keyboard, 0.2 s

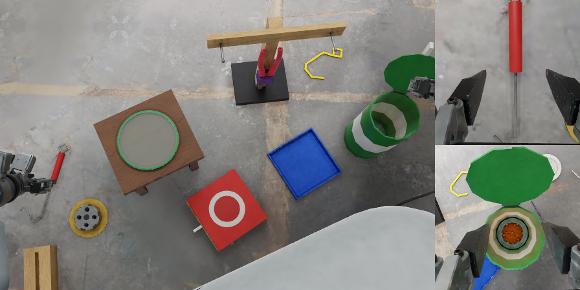R 443 849 334, 11 91 41, 96 0 -26, 53. L -474 1128 187, 7 95 29, 97 -1 -23, 60. Camera 1200, 0 97 24, 100 0 0

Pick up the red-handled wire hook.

L> d2 f15 w4 x10
